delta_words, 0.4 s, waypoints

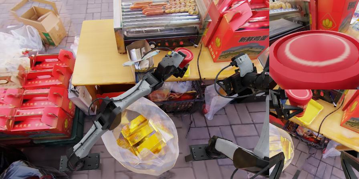R 388 576 374, -25 72 64, 88 -10 47, 97. L 233 684 549, 68 22 70, 72 2 -70, 87. Camera 816, -2 88 48, 100 2 0

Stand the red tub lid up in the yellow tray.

R right 0 tipaway 0 open 1 L right 7 up 5 away 18 tipaway 4 tipright 5 close 5
